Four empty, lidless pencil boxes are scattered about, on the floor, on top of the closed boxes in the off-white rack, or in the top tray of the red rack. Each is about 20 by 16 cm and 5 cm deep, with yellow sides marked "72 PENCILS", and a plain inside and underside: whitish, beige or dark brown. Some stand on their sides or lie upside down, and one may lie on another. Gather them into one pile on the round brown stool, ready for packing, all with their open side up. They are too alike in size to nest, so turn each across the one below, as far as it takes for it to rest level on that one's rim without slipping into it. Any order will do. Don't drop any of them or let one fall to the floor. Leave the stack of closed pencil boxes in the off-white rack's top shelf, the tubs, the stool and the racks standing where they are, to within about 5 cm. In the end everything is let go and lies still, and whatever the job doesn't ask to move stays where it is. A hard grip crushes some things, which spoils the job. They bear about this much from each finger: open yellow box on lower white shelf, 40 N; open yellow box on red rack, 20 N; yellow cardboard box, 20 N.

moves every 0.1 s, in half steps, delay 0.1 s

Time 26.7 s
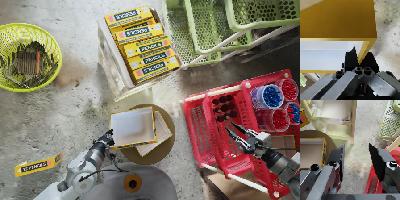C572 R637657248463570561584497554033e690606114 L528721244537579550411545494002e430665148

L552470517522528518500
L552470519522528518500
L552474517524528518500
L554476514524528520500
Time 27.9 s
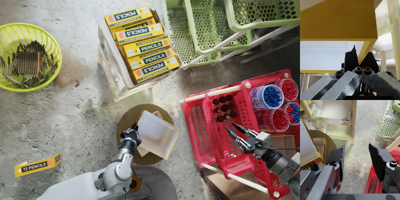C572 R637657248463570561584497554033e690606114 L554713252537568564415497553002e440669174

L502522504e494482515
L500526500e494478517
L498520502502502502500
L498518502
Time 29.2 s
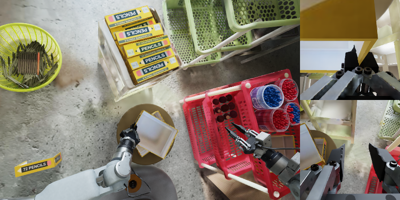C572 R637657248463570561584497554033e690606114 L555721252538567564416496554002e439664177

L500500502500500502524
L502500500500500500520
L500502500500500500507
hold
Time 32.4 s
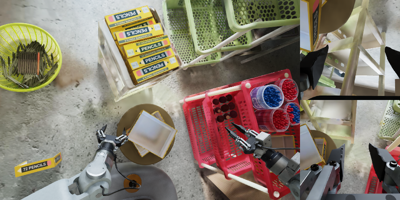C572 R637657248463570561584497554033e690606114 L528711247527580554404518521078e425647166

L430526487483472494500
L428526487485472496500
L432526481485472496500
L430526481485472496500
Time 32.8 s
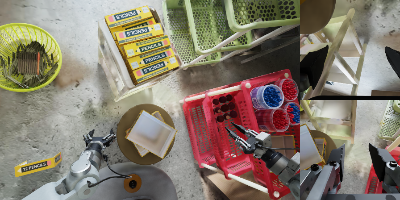C572 R637657248463570561584497554033e690606114 L514716244520585549403524500078e421642158

L429526479485472496500
L429526477485470496500
L431524475486470497500
L433524475486472497500
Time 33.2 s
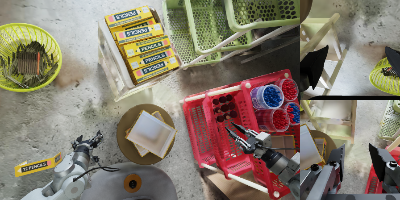C572 R637657248463570561584497554033e690606114 L501721239514589543406526477078e419635151

L431524475488472497500
L429524475488470497500
L431526473488472497500
L433526473488472497500
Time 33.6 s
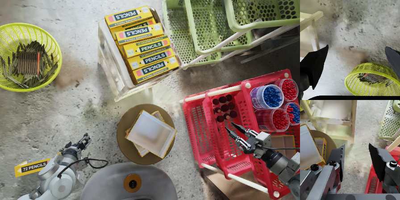C572 R637657248463570561584497554033e690606114 L488726234509592537413525457078e417629145

L430526469488470497500
L432526469488470497500
L430526467488470497500
L430526467488470497500
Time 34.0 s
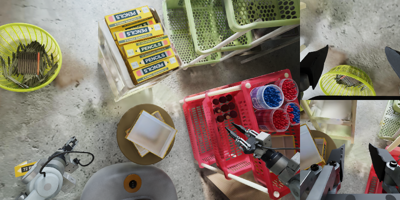C572 R637657248463570561584497554033e690606114 L475731228505595530425523438078e417623140

L430524467488472499500
L432524467490472499500
L432524465490470497500
L432524463488470497500
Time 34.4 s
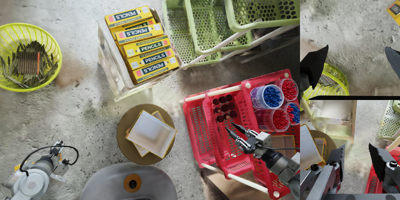C572 R637657248463570561584497554033e690606114 L463735221502597523440519423078e417618135

L430522465490472499500
L432522465490472499500
L430524463490470499500
L432522465492470499500
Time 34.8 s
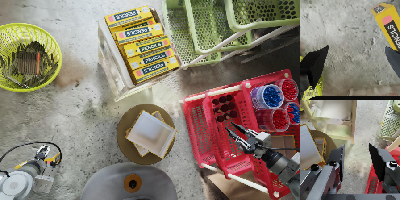C572 R637657248463570561584497554033e690606114 L451740214500599516457514411078e417613132

L430522461490470499500
L432520461490470499500
L430520461492470499500e504476500
L429520459492470501500e502476500
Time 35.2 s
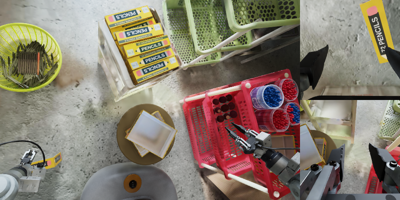C572 R637657248463570561584497554033e690606114 L439744207500600509477509403078e418610131

L430518461492470501500
L436516467494472499500
L453512475494482501500
L461510478496486500500
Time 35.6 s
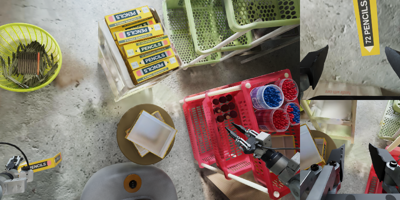C572 R637657248463570561584497554033e690606114 L427747200499600504496504400078e418607130

L468510479496486500500
L461510476496486500500
L468506481496488500500
L474504487498492502500
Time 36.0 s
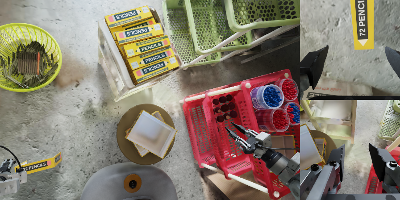C572 R637657248463570561584497554033e690606114 L421749196500600502505502400078e418607130

L481504490498492500500
L483504488498492500500
L481504488498494500500
L483504488498494500500
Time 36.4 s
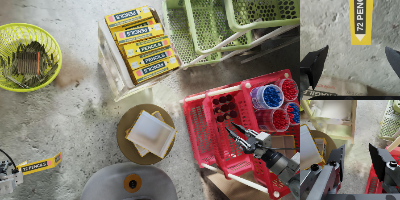C572 R637657248463570561584497554033e690606114 L418750194500600501510501401078e418606130

L481504488498494500500
L483502490498494502500
L489500495
L494500499
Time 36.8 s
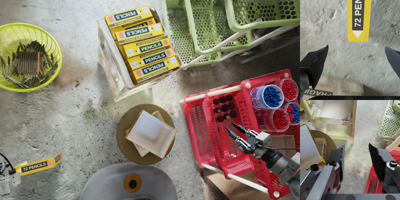C572 R637657248463570561584497554033e690606114 L416751193500600499514500401078e418606130

L496500498
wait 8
R498500500e500502500
R488498503501496506500e505512506
R475496509501492512500e510526515
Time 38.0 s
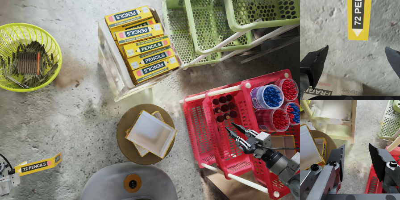C572 R637657248462570561584498554033e690606115 L416751193499600499514499401078e418606130

R463494514502488516500e515538527
R449490515502482518500e516544537
R437484517502478522500e519548548
R429482518502474522500e518546560
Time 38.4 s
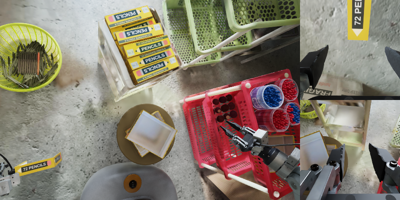C572 R628656251449564557578507563033e693613120 L416751193499600499514499401078e418606130

R423480516502470520500e518542573
R417476513502466518500e515532583
R416474509501464514500e512518591
R420474504499462506500e506500596
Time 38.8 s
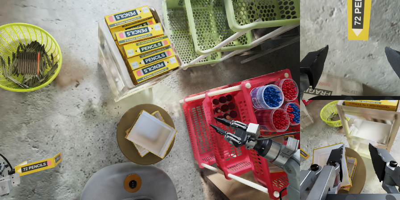C572 R611652253429555544560515578033e696620135 L416751193499600499514499401078e418606130

R430476499498460500500e502482598
R441476496497462494500e496464593
R459480494497466488500e491446581
R479478494498470482500e485426566
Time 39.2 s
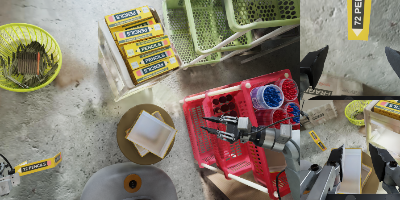C572 R597647251420557521536517592033e696616153 L416751193499600499514499401078e418606130

R502478496498474478500e481416550
R520476498497480476500e478412535
R536474500499486474500e476408519
R548470499499492472500e474410503
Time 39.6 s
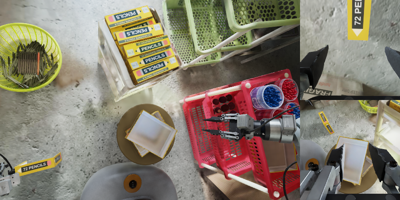C572 R598643250428569506522515597033e692600163 L416751193499600499514499401078e418606130

R556466498499498474500e473416493
R558462500499500476500e474424483
R558464498500502480500e476436480
R550468499500504484500e480448478
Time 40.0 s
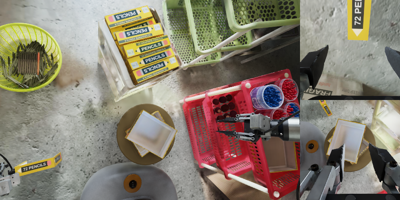C572 R608636249440580503521512597033e687585162 L416751193499600499514499401078e418606130

R540476498499504488500e484464482
R526484497499504492500e491478489
R512494501e495490494
hold
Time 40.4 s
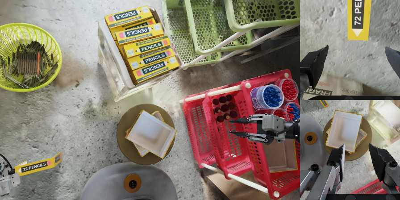C572 R615632248446584504524511596033e685578159 L416751193499600499514499401078e418606130

hold
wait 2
R504504500502498496500e498494498
R516516496505494487500e491482493
R537532490507490475500e480464484
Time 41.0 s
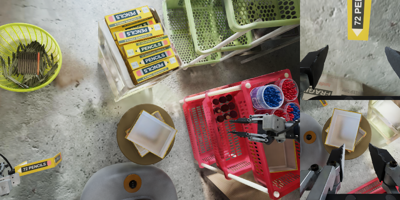C572 R616632248448586504524509597033e684576158 L416751193499600499514499401078e418606130

R561544484508486463500e471448473
R586548477509484455500e462436462
R611544466509482449500e452430447
R636534451506482445500e444428431
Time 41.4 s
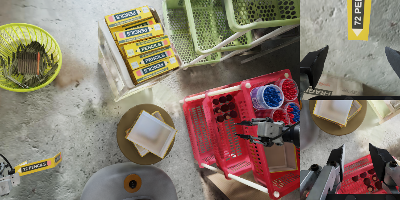C572 R631640245473596506514497599033e677566152 L416751193499600499514499401078e418606130

R652518434504484445500e437432418
R660504417501488450500e432440407
R658494399495490454500e429450403
R649488386492494461500e429462403
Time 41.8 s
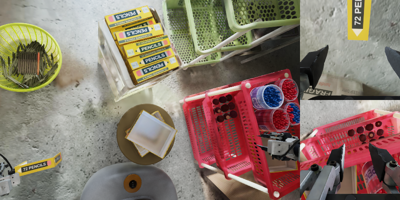C572 R662642232509599508500492600033e665553136 L416751193499600499514499401078e418606130

R630486378493496469500e431474403
R608488380492500477500e438486410
R581494391492502485500e448494425
R553498414495502490500e460498444
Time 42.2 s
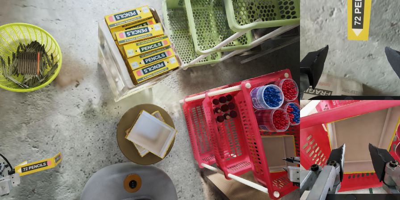C572 R687639209530595503496498600033e652548119 L416751193499600499514499401078e418606130

R528500445495500494500e474500465
R510502477e491500487
R502502496
hold
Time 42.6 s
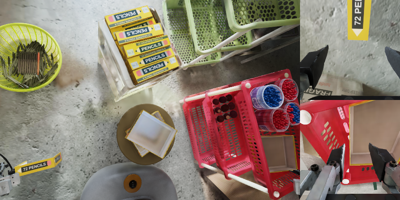C572 R693639200533594501497500600033e648548113 L416751193499600499514499401078e418606130

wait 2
R504512498
R508522495
R507532493e481486512
R507532493e477482514
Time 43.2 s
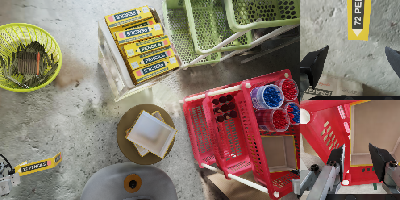C572 R694641200533594501496500600033e648548113 L416751193499600499514499401078e418606130

R505520491
R505520493
R508524495
R507532493e499496510
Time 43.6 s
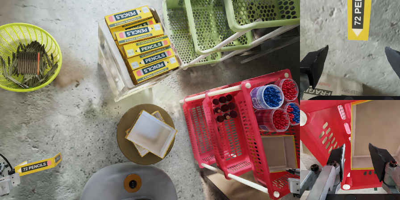C572 R696646199534594501496500600033e646546115 L416751193499600499514499401078e418606130

R507532493e501496510
R509528491500502500500
R508530495
R506530495
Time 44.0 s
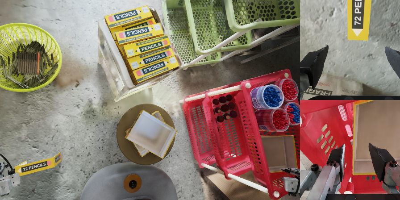C572 R698651198534594501497500600033e647546116 L416751193499600499514499401078e418606130

R506532497
R508532497
R508532495
R508530497
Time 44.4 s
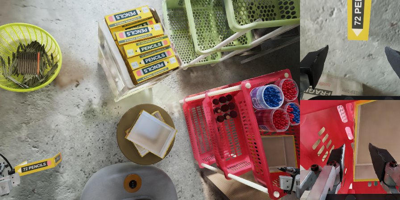C572 R699657197534594501497500600033e649547117 L416751193499600499514499401078e418606130

R506530497
R506532499
R508532499
R506524497
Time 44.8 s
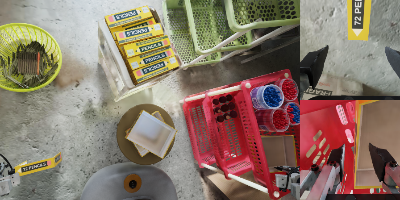C572 R701662197534594501497500600033e652548119 L416751193499600499514499401078e418606130

R504522498
R506524499
R502518498
R500508498
